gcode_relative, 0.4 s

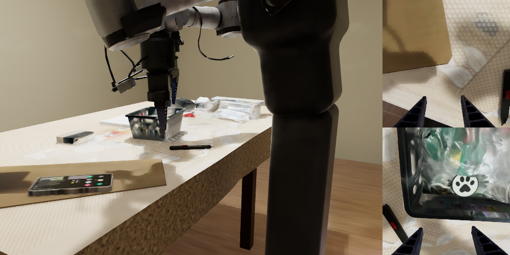R 384 -71 125, 0 0 -100, 30 -96 0, 55. L 274 142 92, 1 0 -100, 49 -87 0, 40. Camera -216 866 294, 47 -85 -22, -87 -49 0

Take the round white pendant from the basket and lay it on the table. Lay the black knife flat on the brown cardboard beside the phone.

T1 G91 G1 X22.0 Y-13.2 Z-25.9 A-0.2 B0.5 C-3.8 S56.4
T2 G91 G1 X-7.4 Y-103.7 Z-21.3 A-0.3 B0.1 C4.7 S39.8
